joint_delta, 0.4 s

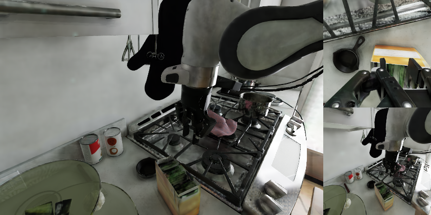R joints 19 -5 8 -114 -2 113 -53, 495 235 222, 6 -1 -100, -98 18 -6, 39. Camera 274 561 503, 65 -62 -43, -69 -72 -1

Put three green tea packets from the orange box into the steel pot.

R516603516584508491550499
